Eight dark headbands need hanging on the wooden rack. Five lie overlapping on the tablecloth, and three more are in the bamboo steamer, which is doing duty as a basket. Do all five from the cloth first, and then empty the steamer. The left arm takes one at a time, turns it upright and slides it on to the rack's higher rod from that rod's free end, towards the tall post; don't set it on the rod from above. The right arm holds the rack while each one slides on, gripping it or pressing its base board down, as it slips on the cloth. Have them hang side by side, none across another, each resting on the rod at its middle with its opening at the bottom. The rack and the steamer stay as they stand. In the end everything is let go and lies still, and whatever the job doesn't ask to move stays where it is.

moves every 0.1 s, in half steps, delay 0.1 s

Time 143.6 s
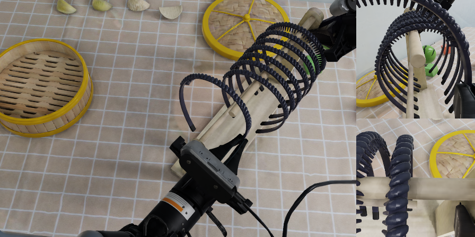C560 R561639378438562549560498580011 L524639323562504578575526439003

L534536518506496497498
L542530513503496496498
L544524511
L533516506501496496498
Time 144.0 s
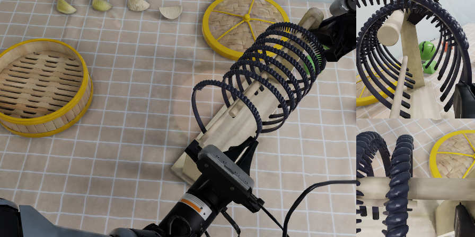C560 R561639378438562549560498580011 L531647326561503579576527441003

L527512509500496496498
L520510514499496494498
L518510516499496494498
L514512514
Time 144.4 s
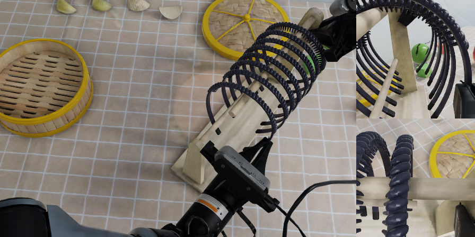C560 R561639378438562549560498580011 L536648327561502579576525441003

L510508515
L508508515500498498498
L508508517
L508508517500500498498
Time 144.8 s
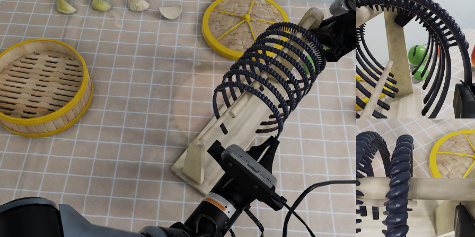C560 R561639378438562549560498580011 L539649328561501579577524441003

L508508515
L505508511
L503506508
L499506506
